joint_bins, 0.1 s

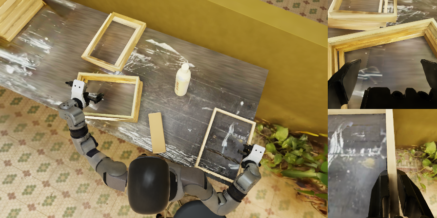R joints 26 -34 -65 -21 33 67 33, 124 -427 16, 69 -27 -67, -38 -93 -2, 10. L joints -58 60 7 11 6 76 -75, 365 278 146, 72 -31 -62, -37 -93 3, 81. Camera 30 -41 917, 31 1 -95, 0 -100 -1

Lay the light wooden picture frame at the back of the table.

128 124 124 127 130 133 129 0 128 128 128 128 128 128 128 255
